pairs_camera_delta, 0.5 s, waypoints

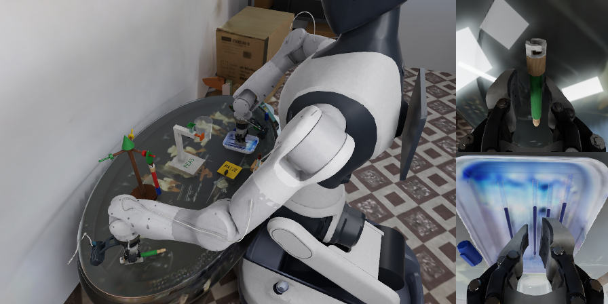R 65 -41 1409, -1 73 69, -33 65 -68, 13. L -322 363 984, -10 74 66, -26 -66 70, 27. Camera 958, 0 -72 -69

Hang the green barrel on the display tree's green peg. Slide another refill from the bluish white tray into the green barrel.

R: position x=+1 y=+3 z=+1 rotation rx=-0.1 ry=+0.1 rz=-0.1 grip=-1 | L: position x=+0 y=-1 z=+1 rotation rx=+0.4 ry=-0.1 rz=+0.2 grip=-27
